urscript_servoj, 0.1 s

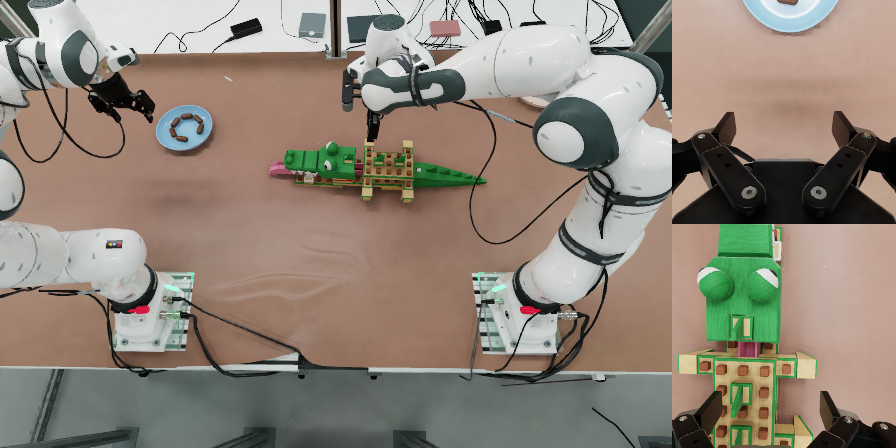R joints 36 17 5 -110 1 128 -47, 461 -108 181, -2 7 -100, 100 -5 -3, 88. L joints 6 -19 -2 -141 0 121 4, 431 553 267, 0 1 -100, -2 -100 -1, 88. Camera -268 -27 1087, 42 2 -91, 0 -100 -2
servoj([0.6264, 0.3036, 0.0917, -1.9197, 0.0166, 2.2411, -0.8256]) # right
rq_move(0) # right
servoj([0.1085, -0.3335, -0.0325, -2.4556, -0.0076, 2.1114, 0.0750]) # left
rq_move(2) # left

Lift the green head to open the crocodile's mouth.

servoj([0.7597, 0.5863, 0.0608, -1.5453, -0.0216, 2.1259, -0.6730]) # right
rq_move(0) # left
